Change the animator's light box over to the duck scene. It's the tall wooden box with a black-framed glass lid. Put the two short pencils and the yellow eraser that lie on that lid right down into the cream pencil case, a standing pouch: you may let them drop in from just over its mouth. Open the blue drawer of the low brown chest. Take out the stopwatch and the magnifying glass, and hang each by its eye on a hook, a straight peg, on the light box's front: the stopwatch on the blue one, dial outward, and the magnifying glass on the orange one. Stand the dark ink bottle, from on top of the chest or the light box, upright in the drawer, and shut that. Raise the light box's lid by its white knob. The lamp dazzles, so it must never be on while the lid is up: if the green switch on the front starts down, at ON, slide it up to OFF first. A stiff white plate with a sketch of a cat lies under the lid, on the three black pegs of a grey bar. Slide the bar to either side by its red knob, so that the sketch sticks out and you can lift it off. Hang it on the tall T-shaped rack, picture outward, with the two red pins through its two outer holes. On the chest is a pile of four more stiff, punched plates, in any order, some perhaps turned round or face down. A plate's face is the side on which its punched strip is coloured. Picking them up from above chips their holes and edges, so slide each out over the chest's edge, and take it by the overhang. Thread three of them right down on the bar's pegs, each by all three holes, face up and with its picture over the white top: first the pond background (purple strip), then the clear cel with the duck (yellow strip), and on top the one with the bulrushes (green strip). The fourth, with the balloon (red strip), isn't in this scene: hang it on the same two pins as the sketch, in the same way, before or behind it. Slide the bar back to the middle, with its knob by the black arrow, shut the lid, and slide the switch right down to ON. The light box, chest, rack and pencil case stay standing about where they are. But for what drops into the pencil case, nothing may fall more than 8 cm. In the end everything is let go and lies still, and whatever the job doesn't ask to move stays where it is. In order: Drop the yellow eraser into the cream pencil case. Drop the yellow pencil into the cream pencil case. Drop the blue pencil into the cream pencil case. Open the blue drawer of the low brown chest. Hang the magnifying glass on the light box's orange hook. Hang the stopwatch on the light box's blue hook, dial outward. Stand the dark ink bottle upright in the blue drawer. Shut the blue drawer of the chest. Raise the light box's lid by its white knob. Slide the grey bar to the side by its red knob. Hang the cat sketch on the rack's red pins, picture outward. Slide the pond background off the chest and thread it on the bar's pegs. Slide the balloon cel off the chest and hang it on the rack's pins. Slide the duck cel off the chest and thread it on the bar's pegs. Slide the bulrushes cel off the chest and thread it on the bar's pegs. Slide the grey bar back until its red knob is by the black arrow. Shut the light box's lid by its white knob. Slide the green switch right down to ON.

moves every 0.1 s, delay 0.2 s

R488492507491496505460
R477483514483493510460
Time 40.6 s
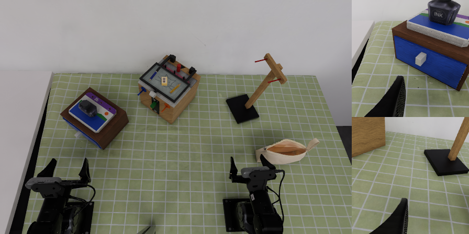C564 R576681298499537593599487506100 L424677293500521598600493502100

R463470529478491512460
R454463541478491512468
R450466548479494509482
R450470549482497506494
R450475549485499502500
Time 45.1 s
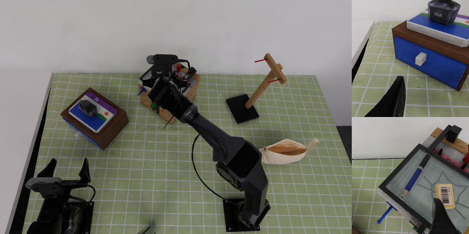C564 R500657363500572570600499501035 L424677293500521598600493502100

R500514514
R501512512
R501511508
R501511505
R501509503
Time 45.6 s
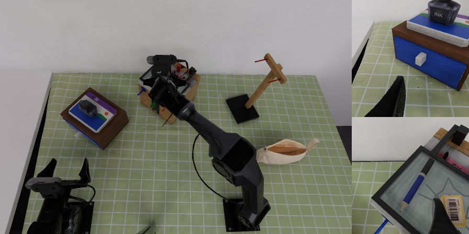C564 R500662368499571571600499502035 L424677293500521598600493502100

R500507502
R501506502
R501506502
R501505502
R501503502
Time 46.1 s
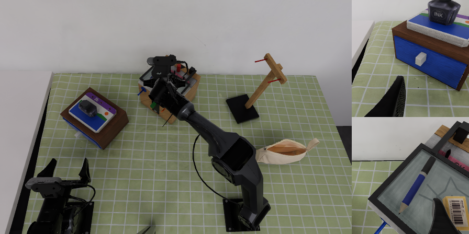C564 R500665369499571571600499502035 L424677293500522598600493502100

R501503502
R501503502
R501503502
R501503502
R501503502
R501502502
R501502501
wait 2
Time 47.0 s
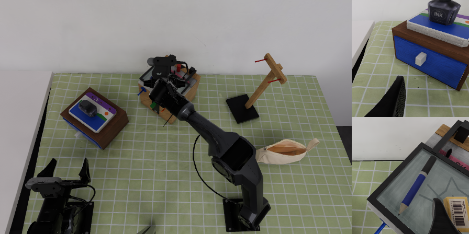C564 R500665369499571571600499502035 L424677293500522598600493502100

hold
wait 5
R500500500501500500495
R500500500501500500495
R500499500501500500490
R500498499500500500490
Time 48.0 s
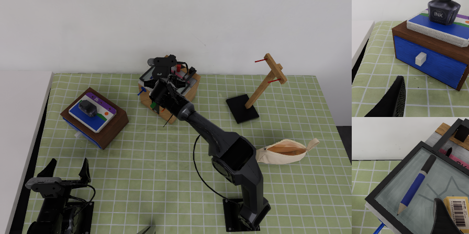C564 R500666369499570571600499502032 L424677293500522598600493502100

R500498499500500500490
R500498499500500500490
R500498499500500500490
R500498499500500500495
R500498499500500500495
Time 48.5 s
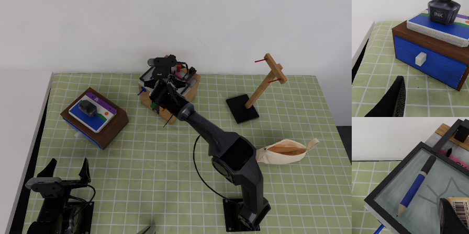C564 R500666369499570571600499502021 L424677293500522598600493502100

R500498499500500500495
R500498499500500500505
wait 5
R506487496499501501500
R512475494499503501500
R532474485496508502500
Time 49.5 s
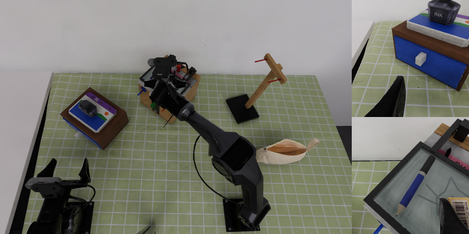C564 R501665369500570571600499502021 L424677293500522598600493502100

R550477478494512503500
R565489473493516504500
R571500471492519503500
R572509471491521503500
R571512470491521503500
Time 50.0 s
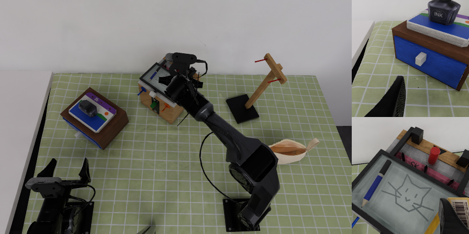C564 R517655362507574567599501488021 L424677293500522598600493502100

R571515470492522503500
R570516469493523503500
R569518468493524503500
R569519467493525503500
R568520465493526503500
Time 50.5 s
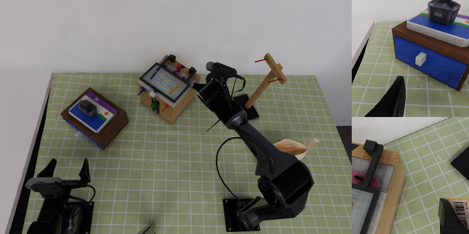C564 R551658349525581554589502455021 L424677293500522598600493502100

R567521464494527502500
R566521462494528502500
R566521461494529502500
R565520459495531503500
R564519457496531503500
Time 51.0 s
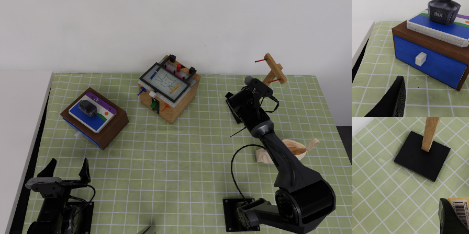C564 R580665335540585536566501425021 L424677293500522598600493502100

R560517457496531503500
R557516458497531503500
R550513461498529503500
R545511465498527503500
R537509470499522503500
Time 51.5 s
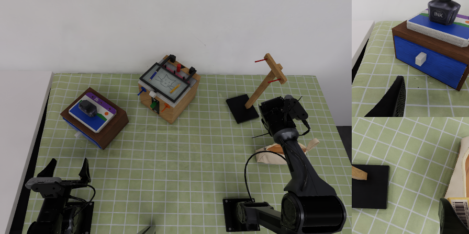C564 R606670319548587514527500404021 L424677293500522598600493502100

R532509474499519502500
R524512479499515502500
R519515484500513502500
R512518490500508502500
R507520495499505502500
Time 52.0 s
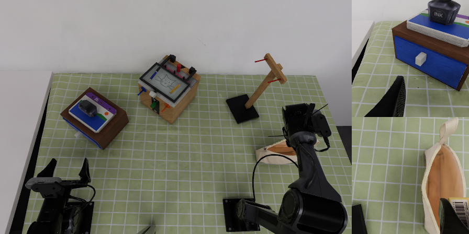C564 R620672309548588501500500400021 L424677293500522598600493502100

R503519499
R501518500
R500515500
R501513500
R501511500
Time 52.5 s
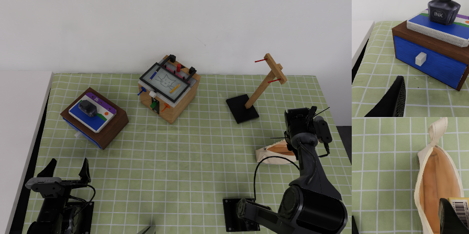C564 R621676308547588499496501400021 L424677293500522598600493502100

R501510500
R501509499
R501508499
R501507499
R501507500
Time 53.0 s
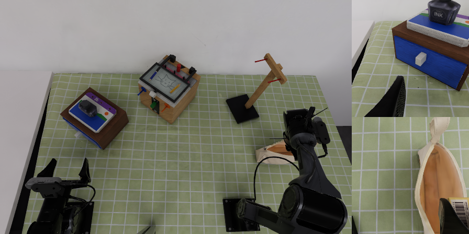C564 R621677308547588499496501400021 L424677293500522598600493502100

R501507500
R502507500
R502507500
R501507500
R501507499
R501506499
R501506499
R502506500
R501506500
R501506500
R501506500
R501506499
R501506500
R501505500
R501505500
R501505500
R501504500
R501504499
R501504499
R501504499
R501504499
R501504499499500500514
R501504500499500500514
R501503500499500500509
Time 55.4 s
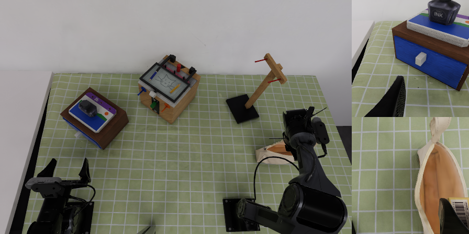C564 R622678308547588498496500400026 L424677293500522598600493502100

R500502500
hold
hold
hold
hold
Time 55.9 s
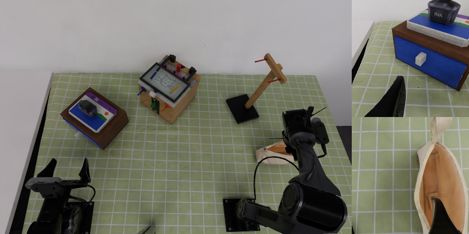C564 R622679308547588498496500400035 L424677293500522598600493502100

hold
R490489507500495499500
R480476513500491499500
R460474526501483498500
R445476534502477497500
R434482536502473497500
R431484535503472496500
R431483533505473495500
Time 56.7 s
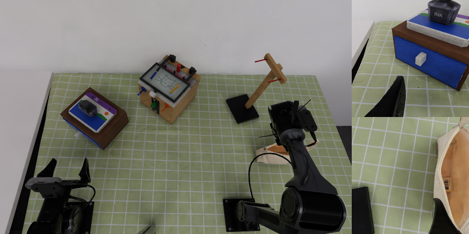C564 R605673318548587510522500402035 L424677293500522598600493502100

R430483532505473495500
R430483531506474494500
R429484530506475493500
R429483529507477493500
R429482529508477493500
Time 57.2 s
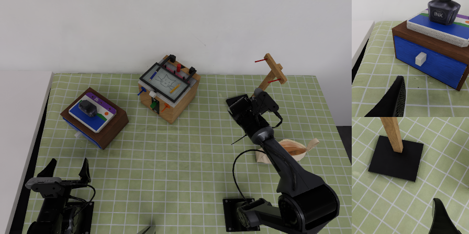C564 R574668332545582536559503419035 L424677293500522598600493502100

R429482528509478492500
R429482528510479491500
R431482526511482491500
R434482525512483492500
R442483521511486493500
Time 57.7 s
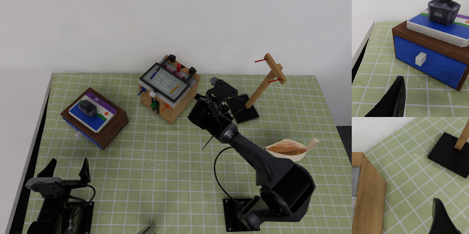C564 R546663343538572557581504441035 L424677293500522598600493502100

R448485519510488493500
R456487515509491494500
R462488512509492495500
R470489509507494496500
R475490508507495497500
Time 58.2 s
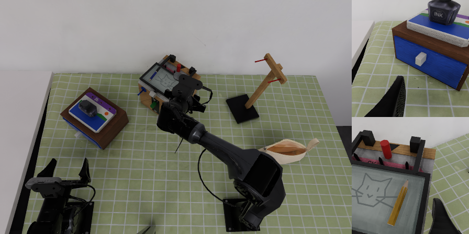C564 R522659351531560574592502460035 L424677293500522598600493502100

R480491506505497497500
R483491505505497498500
R487492503504498498500
R490492502503499499500
R493493501
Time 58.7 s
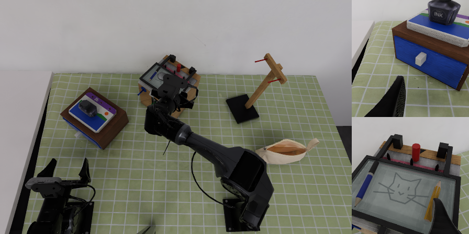C564 R512658354528553580594500467035 L424677293500522598600493502100

R495493501502500499500
R497493500
R497493500
R498494499
R499494499
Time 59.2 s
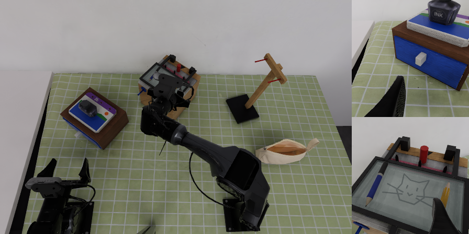C564 R509658355528551581595500468035 L424677293500522598600493502100

R500494499
R500494499
R501494499
R501494499
R500495499
R500495499
